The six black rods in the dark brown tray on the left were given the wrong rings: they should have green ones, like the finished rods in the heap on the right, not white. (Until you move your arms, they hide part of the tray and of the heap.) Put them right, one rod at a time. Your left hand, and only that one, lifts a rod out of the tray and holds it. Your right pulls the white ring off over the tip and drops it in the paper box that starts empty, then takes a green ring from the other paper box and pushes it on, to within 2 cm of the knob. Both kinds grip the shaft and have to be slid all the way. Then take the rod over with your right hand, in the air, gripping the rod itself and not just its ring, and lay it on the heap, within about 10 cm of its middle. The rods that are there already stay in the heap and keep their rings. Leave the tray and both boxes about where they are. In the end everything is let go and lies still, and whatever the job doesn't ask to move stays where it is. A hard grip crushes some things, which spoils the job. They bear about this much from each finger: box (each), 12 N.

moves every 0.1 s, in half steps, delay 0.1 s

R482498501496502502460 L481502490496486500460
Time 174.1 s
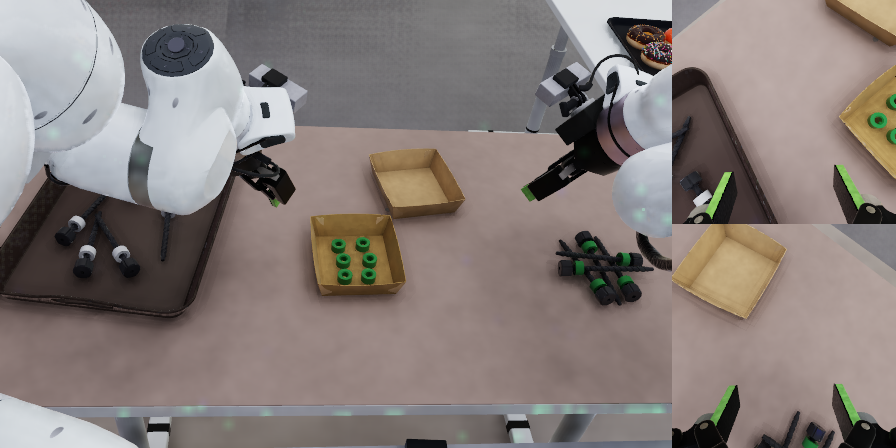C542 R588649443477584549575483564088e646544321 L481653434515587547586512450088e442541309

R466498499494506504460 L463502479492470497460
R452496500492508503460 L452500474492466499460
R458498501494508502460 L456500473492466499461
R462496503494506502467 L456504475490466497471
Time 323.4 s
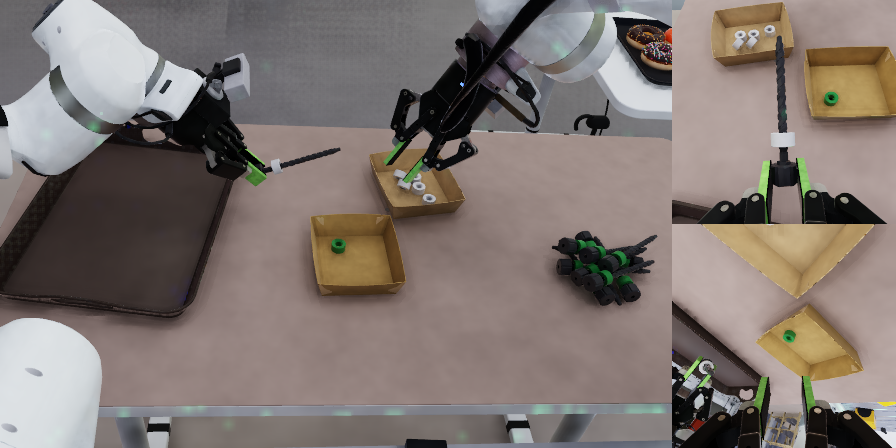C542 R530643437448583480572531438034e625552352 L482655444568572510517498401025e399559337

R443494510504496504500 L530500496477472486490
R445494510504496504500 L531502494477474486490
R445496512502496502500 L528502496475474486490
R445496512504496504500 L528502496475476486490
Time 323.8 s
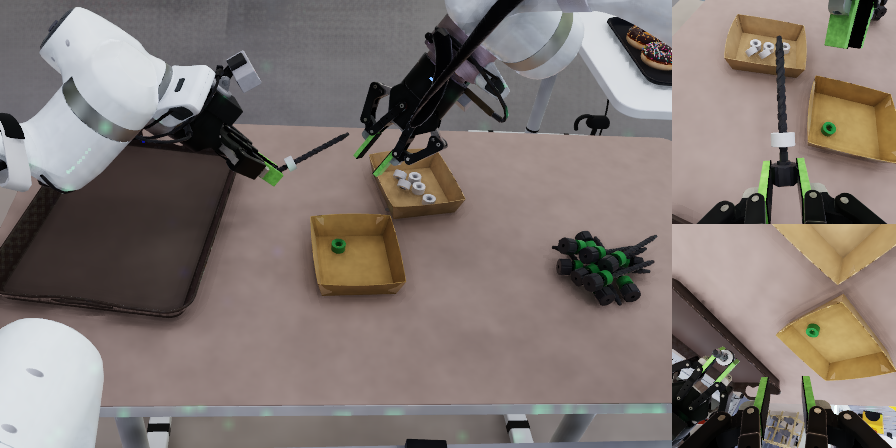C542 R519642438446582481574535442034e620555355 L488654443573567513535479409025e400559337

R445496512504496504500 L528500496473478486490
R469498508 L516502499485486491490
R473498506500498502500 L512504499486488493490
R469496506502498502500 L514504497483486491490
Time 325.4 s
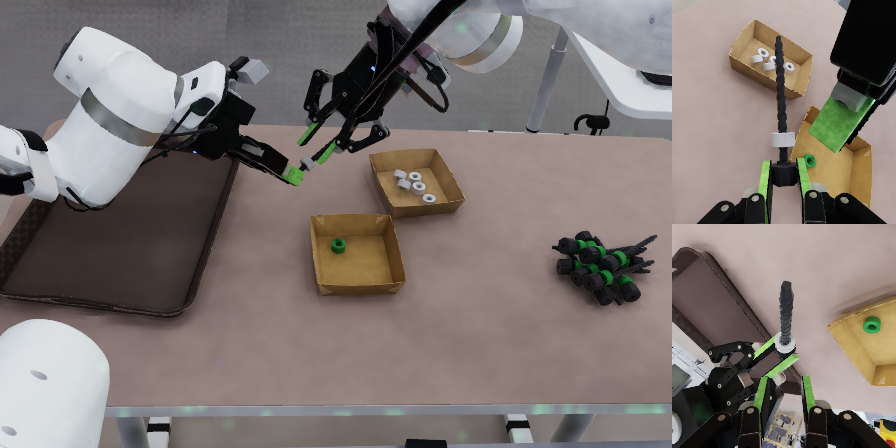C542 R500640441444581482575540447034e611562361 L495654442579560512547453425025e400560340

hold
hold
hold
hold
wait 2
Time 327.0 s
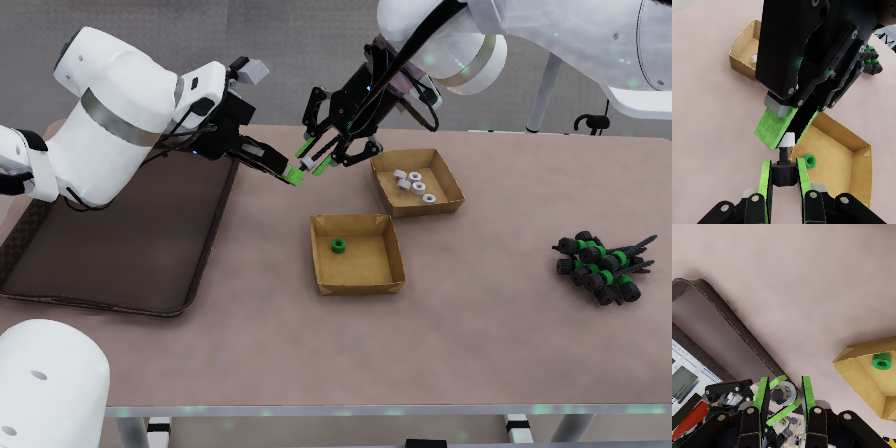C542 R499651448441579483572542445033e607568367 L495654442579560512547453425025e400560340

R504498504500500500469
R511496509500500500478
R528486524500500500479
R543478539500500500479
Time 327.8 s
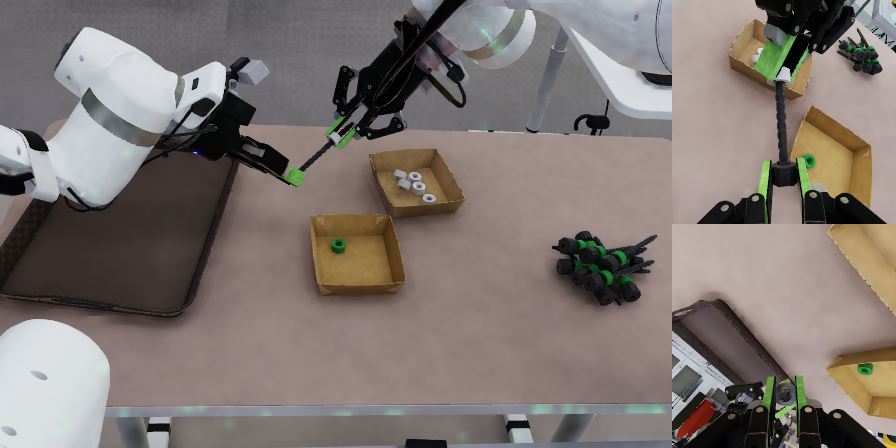C542 R510646459441579483572542445021e612568370 L496654442579560512547453425025e400560340

R551478542
R551482540
R548502524504496496490
R546518507508494497490
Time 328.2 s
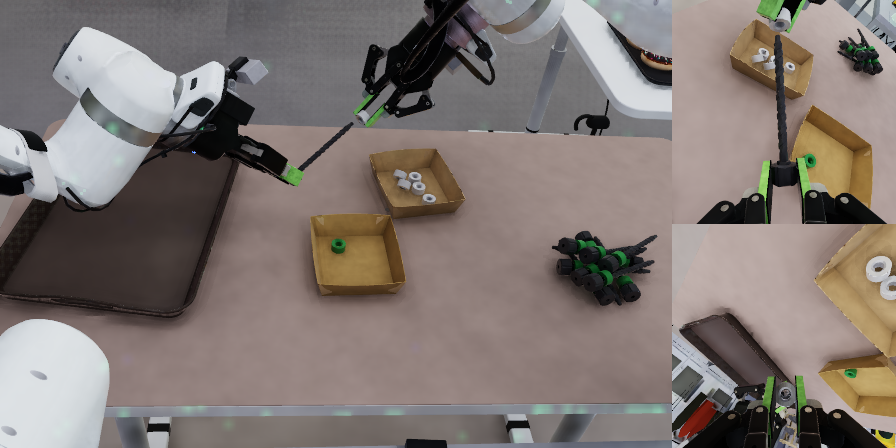C542 R521642467441579483572542445021e615568373 L495654442579560512547453425025e400560340

R545540489510494495490
R550548482514492495490
R550552478514492495490
R548550478514492495490
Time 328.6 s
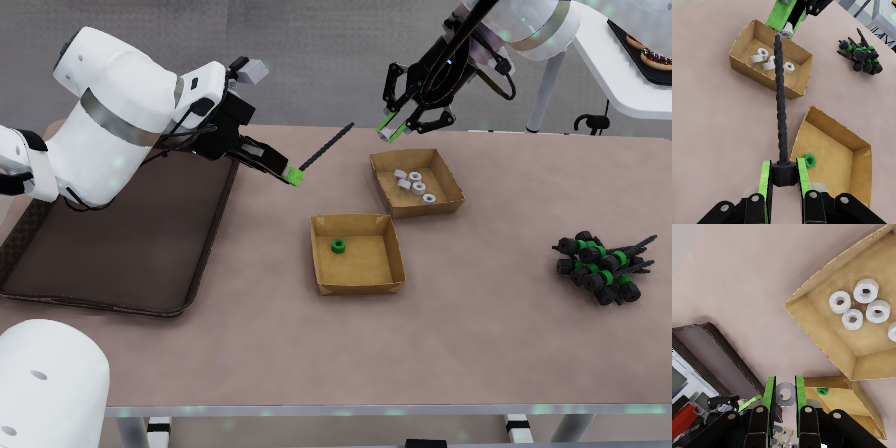C542 R530650466444582486577544453021e618565371 L495654442579560512547453425025e400560340

R544548479512492495490
R537542483512494495490
R527530490508496497490
R519526491506496496490
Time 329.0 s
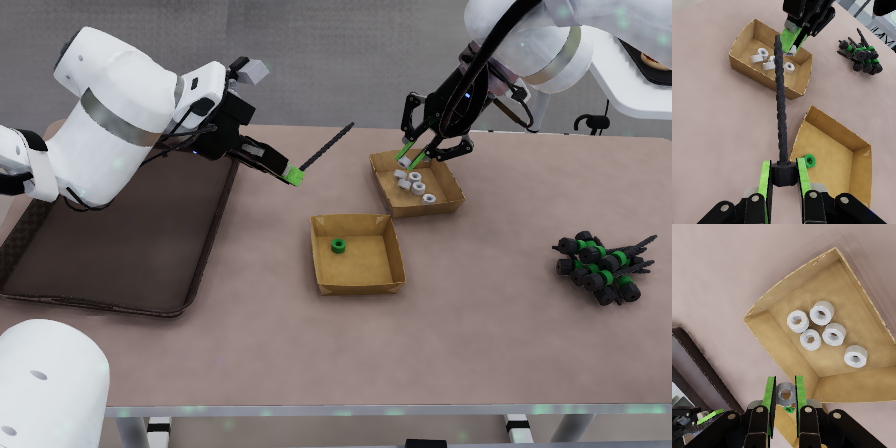C542 R539659463447584490580545461021e620562367 L495654442579560512547453425025e400560340

R515524493506496498490
R514526495506498498490
R510520495506498498490
R508512495
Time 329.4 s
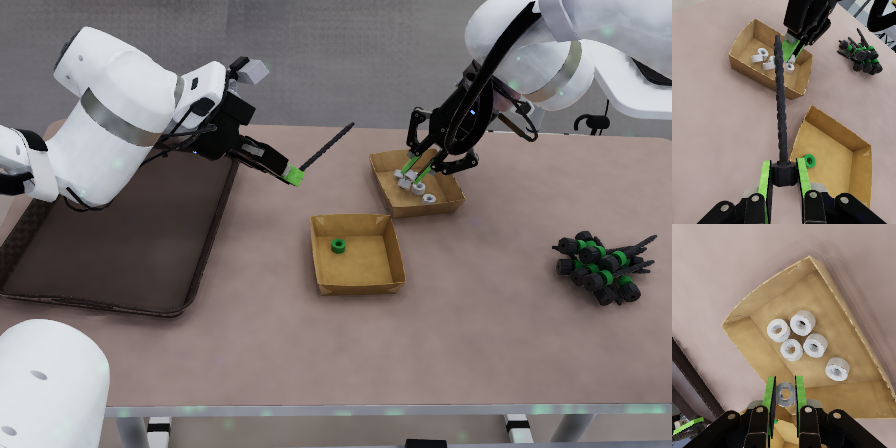C542 R541664462449585492582546465021e620561367 L495654442579560512547453425025e400560340

R508510495504498498490
R506506496
R504508498502500498514
R506510496502500498507
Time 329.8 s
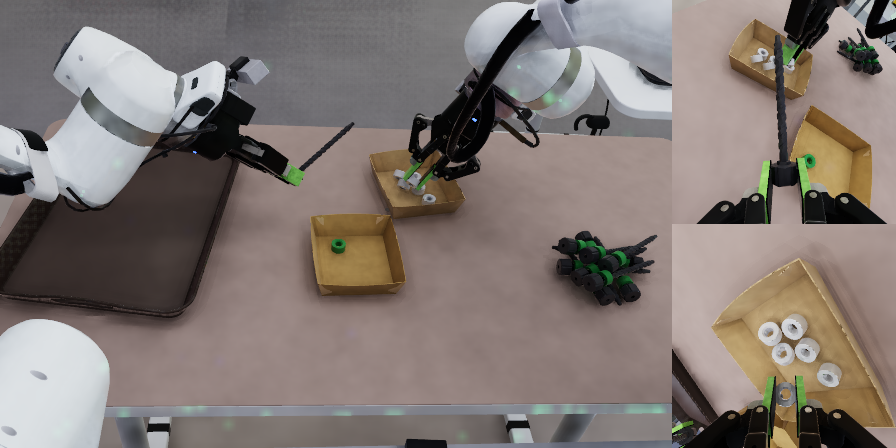C542 R542667461449586493583546467021e620561367 L495654442579560512547453425025e400560340

R508514497504498498507
R504508498
hold
hold
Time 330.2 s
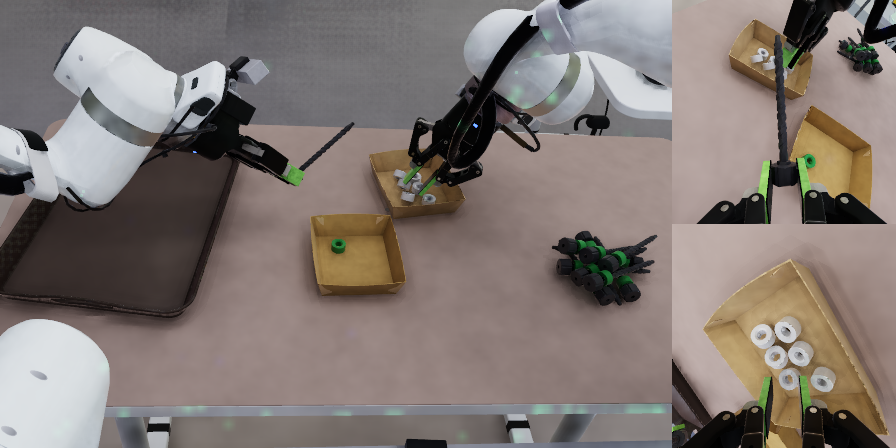C542 R543669461450586494583546469028e620561367 L495654442579560512547453425025e400560340

hold
hold
R493484489512494497500
R483468481523484492500
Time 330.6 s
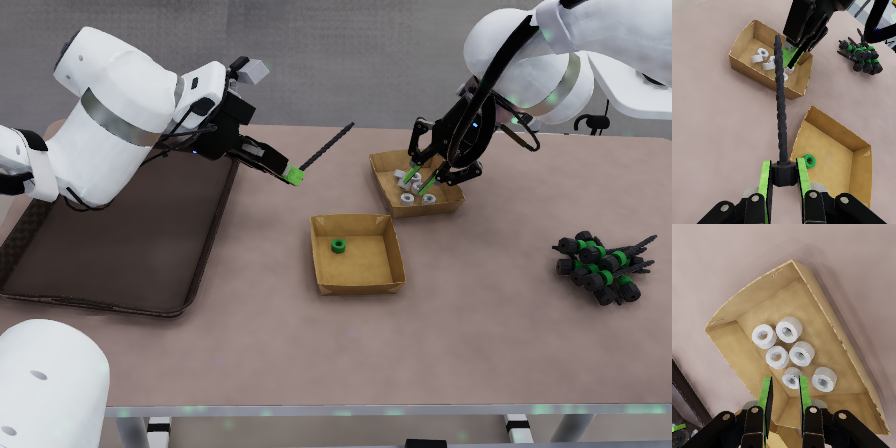C542 R543668461450587495584546471028e620560366 L495654442579560512547453425025e400560340

R472464468529480488500
R474474470529482488500
R476492472529482488500
R472496468527480488500
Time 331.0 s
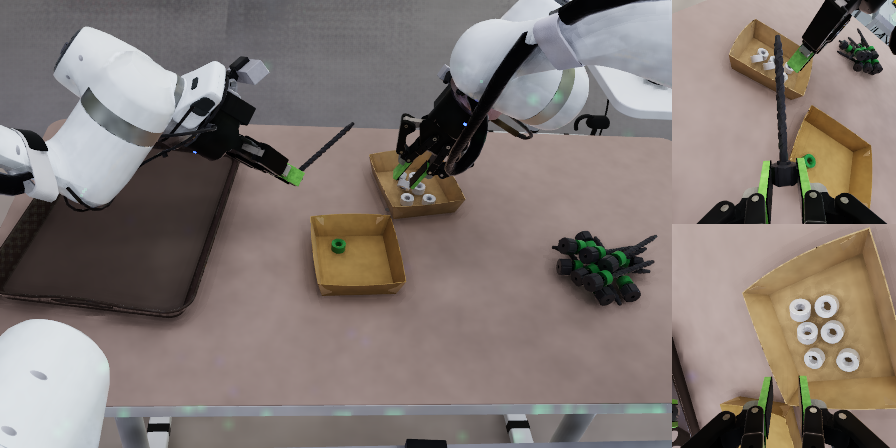C542 R538662456456590505589544489028e621556359 L495654442579560512547453425025e400560340

R469498465527482490500
R468502467529482490500
R469504465529482488500
R467502463529482488500
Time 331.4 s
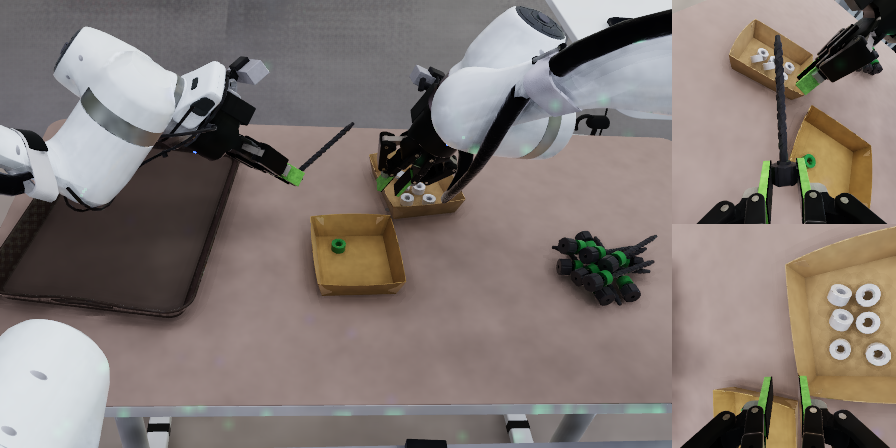C542 R530662448462590519592536514028e620554353 L495654442579560512547453425025e400560340

R469500465529482490500
R471502466529482490500
R469502465529482490500
R468502467529482488500
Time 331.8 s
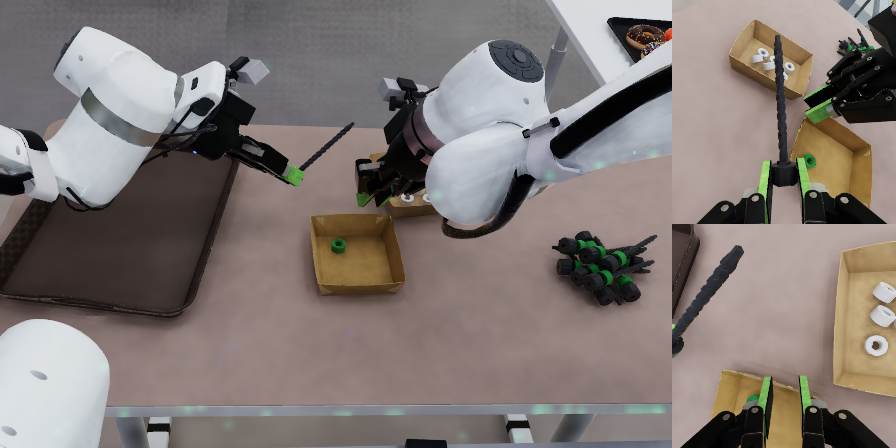C542 R523662442464588530591526532028e618553349 L495654442579560512547453425025e400560340

R472502472527484490500
R476502478523488492500
R479502482516490495500
R488500493510494497500
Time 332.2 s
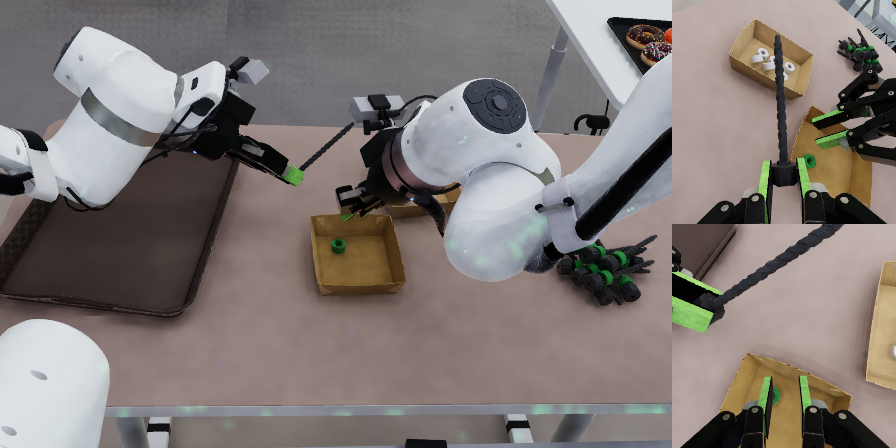C542 R516662434465584543587511548028e614553344 L495654442579560512547453425025e400560340

R492500495508496497500
R490502493510494497500
R485502489510494497500
R488502493508496497500
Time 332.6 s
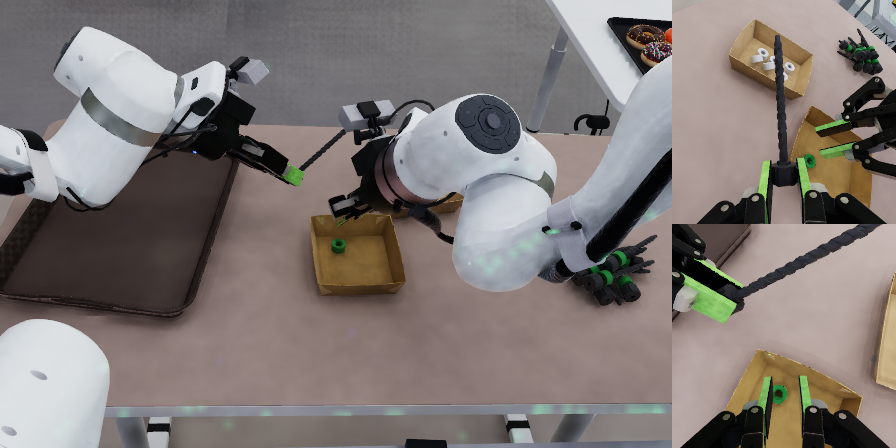C542 R514662432465581547585506553028e612554342 L495654442579560512547453425025e400560340

R492498495508496497500
R490498493508494499500
R490502493508496499500
R496502498
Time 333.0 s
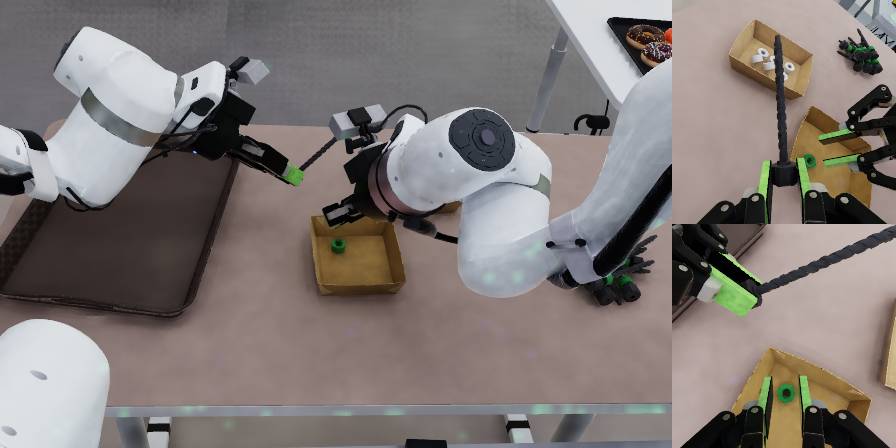C542 R512662430465579550583501556028e610554340 L495654442579560512547453425025e400560340

hold
R500498504
R502500504
hold
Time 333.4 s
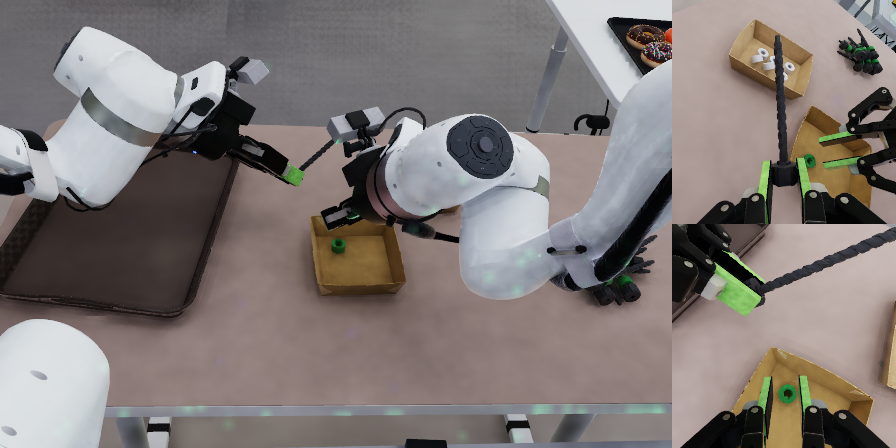C542 R512662430465579551583500556028e608555339 L495654442579560512547453425025e400560340

hold
R500528502
R500554500
R498558500
R498538498
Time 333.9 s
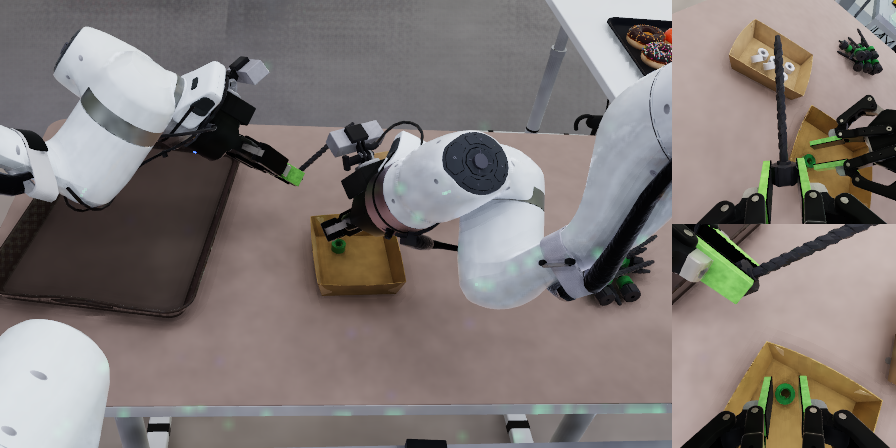C542 R512669430465579551582500557028e604557339 L495654442579560512547453425025e400560340

R500514502
R500510500
R498508500500500500472
R498502500500500500472
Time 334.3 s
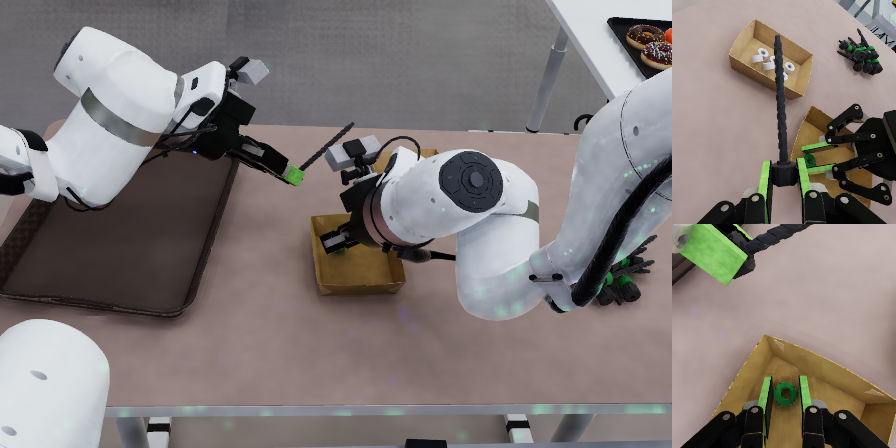C542 R512673430465579551582500557028e600560338 L495654442579560512547453425025e400560340

R498498500500500500474
R500498500500500500479
R500478500500500500479
R502456500498500500479
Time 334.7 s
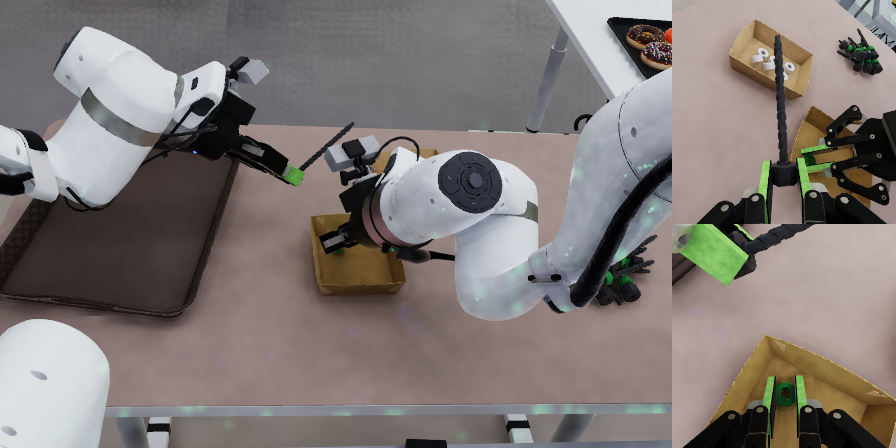C542 R512673430465579551582500557021e601559339 L495654442579560512547453425025e400560340

R506440504492506501490
R509442509486510505490
R511452517477514508490
R513458519471518510490
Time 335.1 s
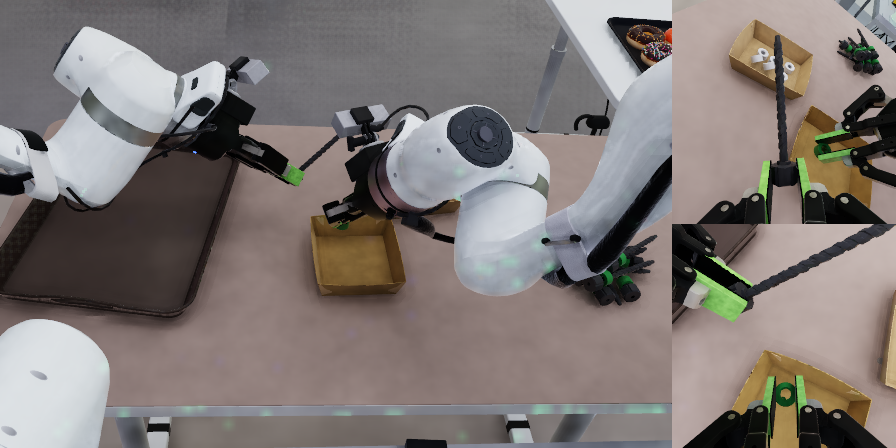C542 R513662432465581547585507551021e611554342 L495654442579560512547453425025e400560340

R516464525467520510490
R518466525469518510490
R522474532469518510490
R525474534469520510490
